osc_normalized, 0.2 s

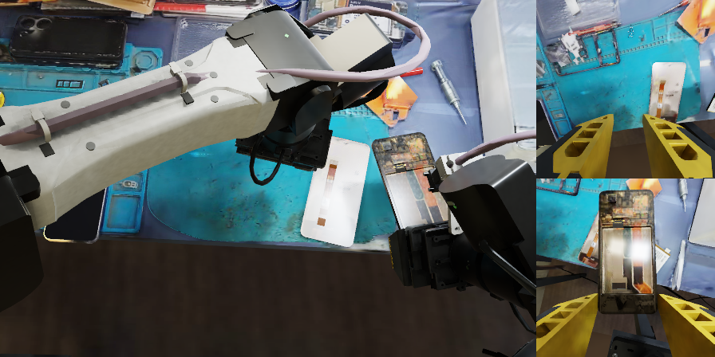R 167 -216 118, 41 11 -90, 22 -98 -1, 69. L 283 -37 110, 24 -1 -97, -19 -98 -3, 35. Camera 2 0 702, 37 -4 -93, 2 -100 5

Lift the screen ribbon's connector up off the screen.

[-0.020, -0.075, 0.016, 0.000, -0.009, -0.122, -0.25, -0.002, -0.080, -0.081, 0.005, 0.006, -0.006, 0.28]
